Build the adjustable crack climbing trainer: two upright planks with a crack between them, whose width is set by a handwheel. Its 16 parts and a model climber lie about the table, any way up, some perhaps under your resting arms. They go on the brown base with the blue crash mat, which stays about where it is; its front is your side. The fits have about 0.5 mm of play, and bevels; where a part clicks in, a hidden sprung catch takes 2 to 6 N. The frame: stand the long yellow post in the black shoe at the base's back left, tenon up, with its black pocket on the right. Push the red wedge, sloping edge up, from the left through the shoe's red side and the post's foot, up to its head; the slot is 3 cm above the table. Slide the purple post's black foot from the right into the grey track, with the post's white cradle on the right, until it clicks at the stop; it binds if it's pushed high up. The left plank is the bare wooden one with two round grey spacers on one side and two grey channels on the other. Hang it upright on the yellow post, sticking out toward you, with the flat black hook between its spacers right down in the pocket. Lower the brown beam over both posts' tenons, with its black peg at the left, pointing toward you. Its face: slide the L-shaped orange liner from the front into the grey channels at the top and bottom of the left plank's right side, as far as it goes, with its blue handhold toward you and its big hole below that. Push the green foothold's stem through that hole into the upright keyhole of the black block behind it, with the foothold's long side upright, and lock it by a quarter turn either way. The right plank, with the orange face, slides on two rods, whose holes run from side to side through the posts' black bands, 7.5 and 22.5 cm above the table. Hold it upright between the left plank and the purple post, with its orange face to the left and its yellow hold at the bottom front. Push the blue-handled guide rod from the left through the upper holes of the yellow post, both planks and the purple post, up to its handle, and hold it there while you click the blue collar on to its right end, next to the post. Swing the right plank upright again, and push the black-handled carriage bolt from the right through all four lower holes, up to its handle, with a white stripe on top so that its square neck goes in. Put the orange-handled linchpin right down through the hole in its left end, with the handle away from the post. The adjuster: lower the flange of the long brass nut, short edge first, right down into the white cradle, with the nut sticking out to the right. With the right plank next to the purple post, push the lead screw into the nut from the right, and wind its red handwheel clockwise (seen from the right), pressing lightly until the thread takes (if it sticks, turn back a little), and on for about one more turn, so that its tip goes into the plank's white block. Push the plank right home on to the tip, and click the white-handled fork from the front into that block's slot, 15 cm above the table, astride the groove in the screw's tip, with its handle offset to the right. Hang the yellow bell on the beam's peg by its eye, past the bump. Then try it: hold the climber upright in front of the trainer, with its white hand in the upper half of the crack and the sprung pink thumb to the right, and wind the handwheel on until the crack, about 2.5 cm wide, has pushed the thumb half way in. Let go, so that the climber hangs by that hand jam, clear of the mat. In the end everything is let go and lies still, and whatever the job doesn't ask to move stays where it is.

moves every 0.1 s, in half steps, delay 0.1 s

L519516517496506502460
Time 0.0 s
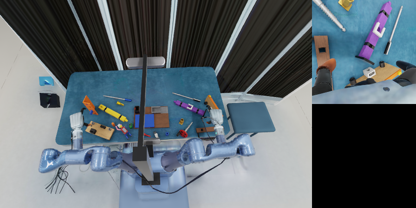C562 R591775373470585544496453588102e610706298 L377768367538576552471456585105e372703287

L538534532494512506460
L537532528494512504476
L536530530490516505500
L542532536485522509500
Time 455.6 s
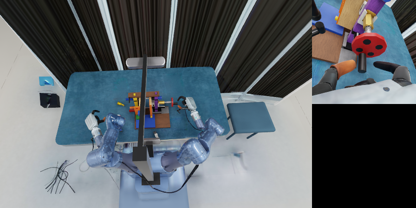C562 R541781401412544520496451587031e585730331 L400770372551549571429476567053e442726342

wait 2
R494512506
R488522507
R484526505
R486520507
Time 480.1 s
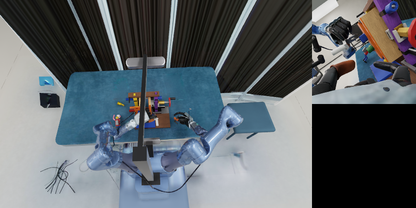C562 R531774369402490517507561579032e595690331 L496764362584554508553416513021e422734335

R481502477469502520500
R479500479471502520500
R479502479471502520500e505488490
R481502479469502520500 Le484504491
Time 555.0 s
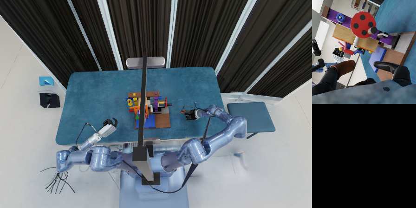C562 R547785385402501520509592538031e604699319 L417770363491540591596478519034e378723289

R532490498
R526490499502500496500
R520492499
R516494499502498498500
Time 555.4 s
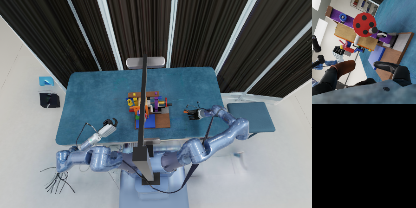C562 R552783385402503520511592539031e605698316 L417770363491540591596478519034e378723289

R516494499502498498500
R516494501
R514494501502500498500
R514494501
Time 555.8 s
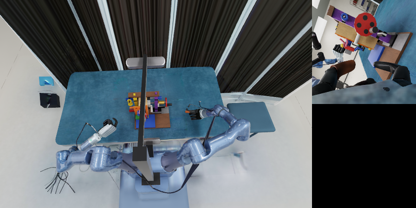C562 R555783385402504520512591540031e606698315 L417770363491540591596478519034e378723289

R508496500
R504498500
hold
hold
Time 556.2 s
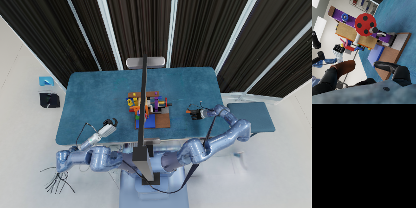C562 R556782384402504520512591540031e606697315 L417770363491540591596478519034e378723289

hold
hold
hold
hold
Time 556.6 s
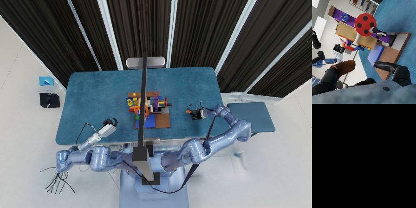C562 R556782384402504519512591540031e606697314 L417770363491540591596478519034e378723289

hold
hold
hold
hold
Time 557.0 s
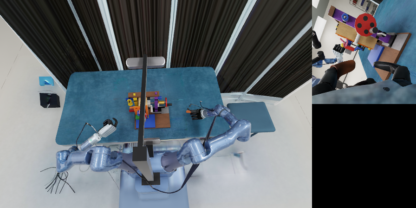C562 R556782385402504519512591540031e606697314 L417770363491540591596478519034e378723289

hold
hold
hold
hold
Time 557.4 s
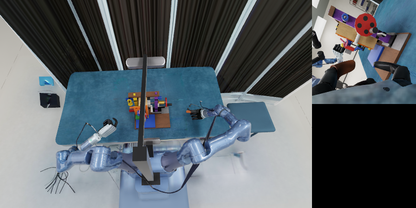C562 R556782385402504519512591540031e606697314 L417770363491540591596478519034e378723289

done
